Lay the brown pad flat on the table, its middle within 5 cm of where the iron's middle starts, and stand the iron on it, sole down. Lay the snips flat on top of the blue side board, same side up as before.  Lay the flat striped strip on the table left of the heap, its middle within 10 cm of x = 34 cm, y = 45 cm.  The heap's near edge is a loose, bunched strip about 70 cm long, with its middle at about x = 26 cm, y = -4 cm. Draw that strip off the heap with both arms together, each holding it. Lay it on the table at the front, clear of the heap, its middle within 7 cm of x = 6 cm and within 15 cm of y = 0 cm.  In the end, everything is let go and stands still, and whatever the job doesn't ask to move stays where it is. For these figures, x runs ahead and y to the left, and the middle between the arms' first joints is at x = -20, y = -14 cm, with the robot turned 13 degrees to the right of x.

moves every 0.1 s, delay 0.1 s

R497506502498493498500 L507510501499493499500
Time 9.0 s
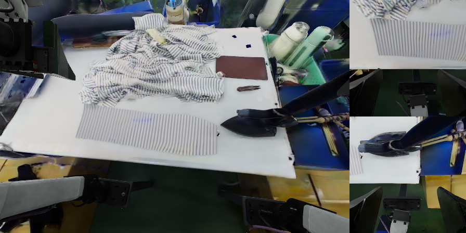C565 R593567291504589545599501488087 L421567309503589545600501490087

R494512504496485497500 L514520502498487498500
R491517506495479495500 L521528502497481497494
R490519508494475494500 L522525503499477497494
R489520510495473494500 L520520504502474498493
R490519511495473494500 L518518504503473498500
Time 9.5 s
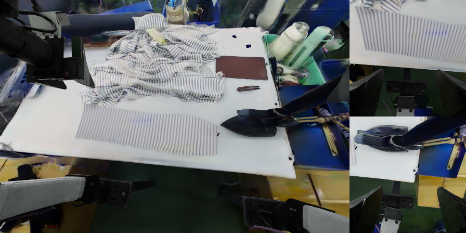C565 R590572291500592539600496509087 L429580310499594535600499506081

R490519511495472494500 L518519504503472498495
R489519511495472495500 L518520504503472497500
R489520510495472495500 L519521504503472497495
R489520509495472495500 L519523505502472497500
R489520509495472495500 L520524505501472497495
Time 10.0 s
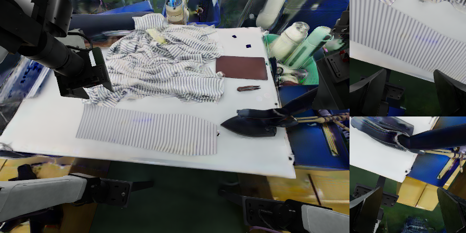C565 R586579294496595532592491539087 L438590310491594532594497534073

R488520509494472495500 L520527506500472498500
R488521509494472495500 L520531506498472498495
R489521508494472495500 L520533506497472498500
R490521507494472494500 L519532505497472498495
R491520507493472494500 L519532504498473498500
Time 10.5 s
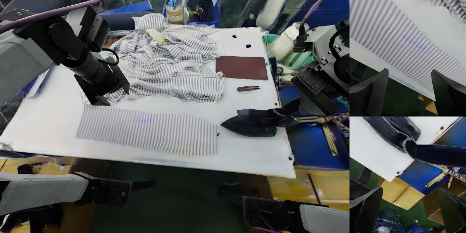C565 R582586297492597523574490567087 L447602312486596525580496560066

R491521507493472494495 L520532503498473498495
R491522507493473494495 L520532503497473499500
R492522505493473493500 L520532503497473499495
R493521505493473492500 L520533502496473499500
R494521505492472492500 L519533501496473499495
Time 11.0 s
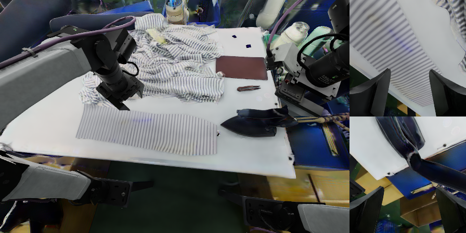C565 R577593300492599514548492587083 L457614314484597517559496580059

R494521505492472492500 L519533500496474499500
R497516502494480494500 L513524498497481499500
R497515500494481494500 L513522496496482499500
R498513500494483494500 L513520496496483499500
R497515500493482494500 L514522495495484499500
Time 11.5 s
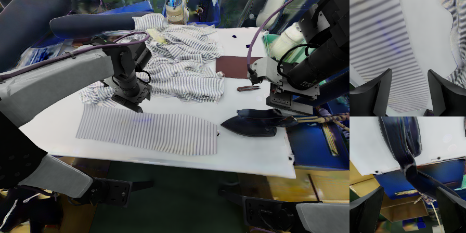C565 R575598303495599509525493597083 L462624316482598511539497592056

R499513499494487495500 L510516494496488499500
R500512498494488495500 L509512494496489499494
R500509498495489495500 L507511494496490499494
R499510498495489496500 L507513493495491500500
R499510497494490496500 L507513493495492500500
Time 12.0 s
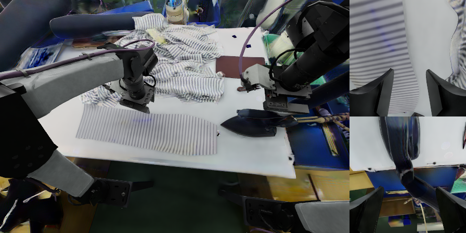C565 R574601304497600506513494599083 L466628317483598508528497596051

R500510496494491496500 L507511492495493500500
R499510496494491496500 L507510493496493500500
R499509496494491496500 L507510493496493500500
R500509496495493496500 L505508493496494500500
R501507495495495497500 L503506492496496500500
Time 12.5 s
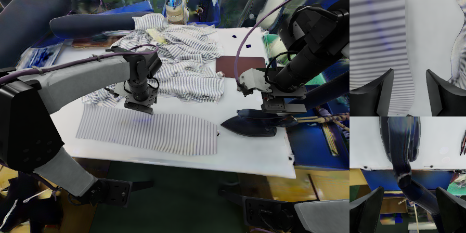C565 R573603305498600504505496600083 L468631317484599506520498598051

R501506495495496497500 L501504492496497500500
R501505495495496497500 L501504491495498501500
R501505494496497497500 L500504491495499501500
R501504494496498498500 L499504491495499502500
R501502494497499498500 L499502491496499502500
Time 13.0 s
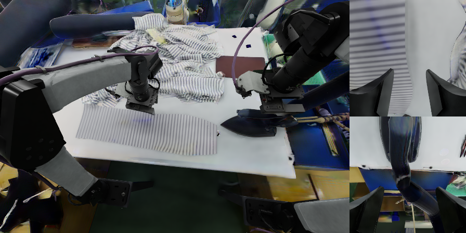C565 R573604305500600502501498600083 L469633317485599505518498598051

R501501495 L499500492496500501500
R501501495 L498499493497500501500
R501501495 L498499496
R501501495 L498499498
R501501496
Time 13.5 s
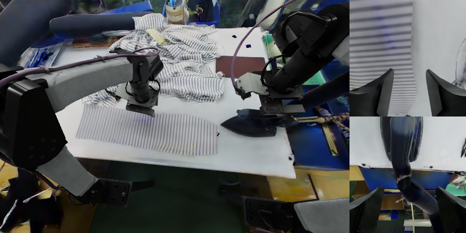C565 R573604304501600502500498600083 L469633315484599501518502598051

R500500497
hold
L501499502
L501499502
hold
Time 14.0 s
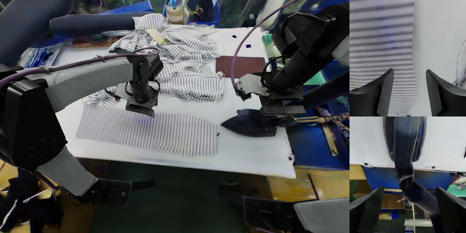C565 R573605303502600500500500600083 L469633315484599501518502598051

hold
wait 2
R500511496 L500511500500501500500
R500521492500499501500 L499521499500502500500
R499520493 L499522499
R498514504506499501500 L499520499
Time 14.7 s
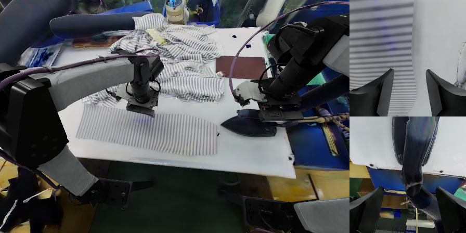C565 R574612297503600491500509600083 L469636314483599500518503598051

R497508513511499502500 L501514502
R497509513511499502500 L501511503502502499500
R497507513510499502500 L501511501
R497500515511499502500 L500510500
R497498515511499502500 L499511499
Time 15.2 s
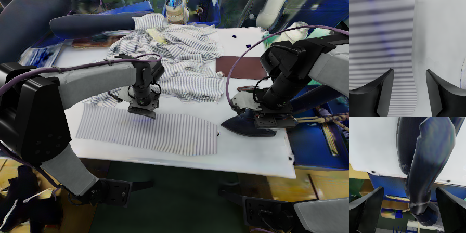C565 R574618297503600491500509600083 L469638315483599501518502598051

R497499513510499502500 L499513499
R497500511509499502500 L499514499
R497500511509499502500 L499515499
R497500512509499502500 L500514500
R497500512509499502500 L500513500
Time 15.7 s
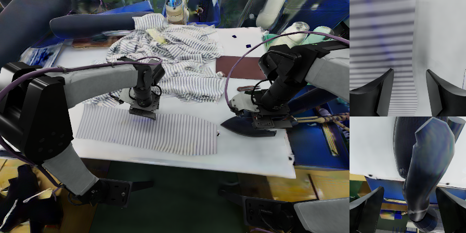C565 R574621298503600492500508600083 L469641315483599501518502598051

R497497512509499502500 L500511500
R497495512508499502500 L500509500
R497494512508499502500 L500509500
R497493511508499502500 L500509500
R497493511508499502500 L499509500
R497493511508500502500 L499509500
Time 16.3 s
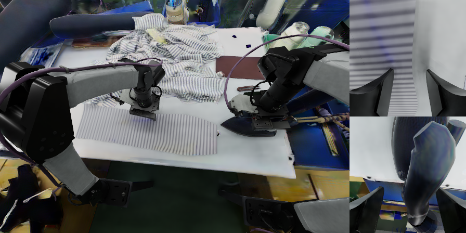C565 R574622298502600494500506600083 L469642315483599501518502598051

R498493509507500501500 L500508500
R498494506506500501500 L499507499
R499496503503500501500 L499507499
L499507499
L499507499
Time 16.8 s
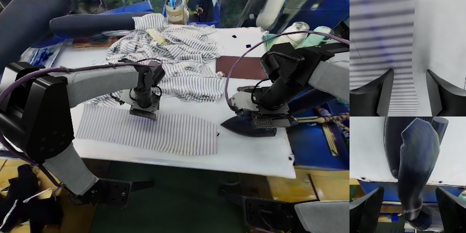C565 R573620301502600500500500600083 L469642315483599501518502598051

L499507499
R500501500500500500460 L499507499501501500460
R500501500500500500460 L499507499501501500460
R500501500500500500460 L499507501502501500464
R500501500499500500460 L497508497500501501486
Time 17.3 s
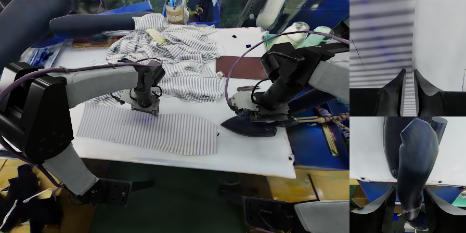C565 R573620302501600502500498600038 L470642316485599503519500598010

R500501497498500500463 L496507496499501501491
R500501497498500500464 L496507495499501502491
R500501497498500500464 L496507495499501502491
R500496497 L496499495
R500491497 L496491495
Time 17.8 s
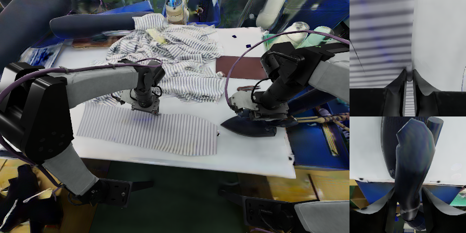C565 R573620302501600502500498600038 L470642316485599503519500598009

R500486497 L496484495
R500482497 L496476495
R500477497 L496469496
R500473497 L497464497
R500468497 L498460498
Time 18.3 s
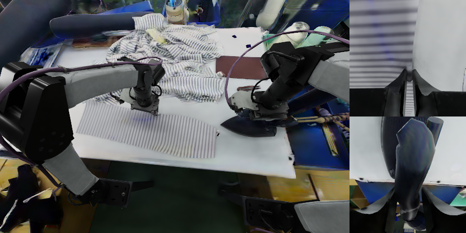C565 R573620302501600501500499600038 L469640315484599500519503598009

R501464497 L498457498
R501465498 L497462498
R503466500503500498490 L497468498
R504468503505500497490 L497475497
R505468506506500497490 L498478498
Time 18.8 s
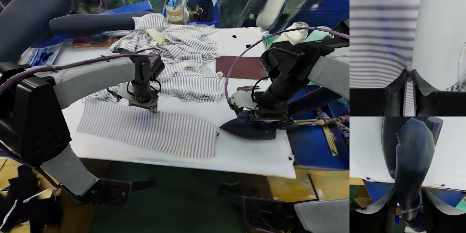C565 R572619299498600495499505600038 L469634315483599500519504598009

R505468506506500497490 L498478499
R505468506506500497490 L499480500503501499492
R505470506506500497490 L499487501
R505474505505500497490 L499495500
R505480504505500497490
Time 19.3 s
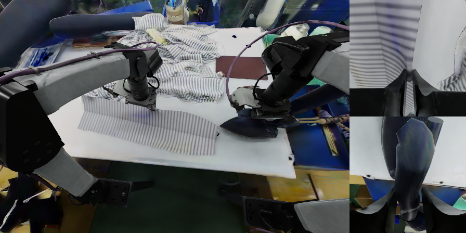C565 R572616300498600496499504600038 L469628315484599502519501598009

R505485502504500497490 L499503500
R505490500504501498490 L500502501
R504491500503501498490 L500502501
R502493501503501499490 L500502501
R501497503 L500502501
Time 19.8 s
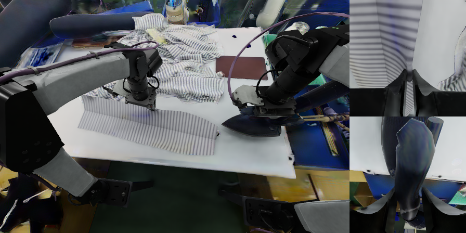C565 R573612300501600498499502600038 L469628315484599502520501598009

R501499505 L500502501
R500501505 L500502501
R500501505 L500502501
R499501505 L500502500
R499501505 L500502500
R499501505 L500502500
R499501505 L500502501
R499501505 L500502501
R499501504 L500502500
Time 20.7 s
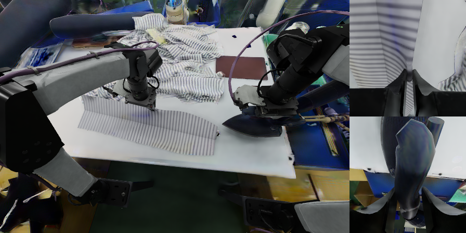C565 R573611300501600498500502600038 L469628315484599502520501598009

R499501504 L500502501
R499501503 L500502500
L500502500
L500502500
hold
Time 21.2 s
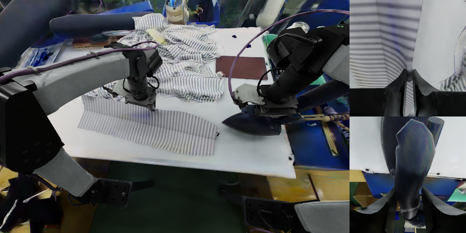C565 R573611301501600500500500600038 L469628315484599502520501598009

L500502500
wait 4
R500501495 L485502499499502500492
R499502489 L470502498499504500492
R499502484 L457501497500506500492
R499503484 L465493500502505499492
R499503478 L468485503505507498492
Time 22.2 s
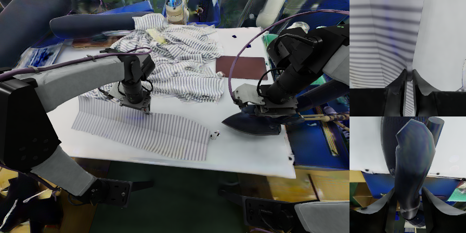C565 R573611300501600501500499600038 L458633313482598497522507597009

R499503475 L467484504506509498492
R499504472 L459487501504509498492
R500504476 L466488502504507499492
R500505476498501500490 L467488503504508499492
R500506476 L466489503504510499492
